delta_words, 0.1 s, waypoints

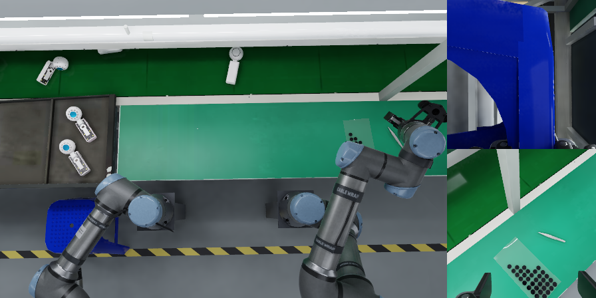R 590 1083 285, 30 88 37, 78 -1 -62, 88. L -781 1783 -156, -15 -1 99, 0 -100 -1, 31. Camera 1494, 0 98 19, 100 0 0

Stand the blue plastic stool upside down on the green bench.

R near 1 tipaway 0 L up 11 tipaway 0 close 31
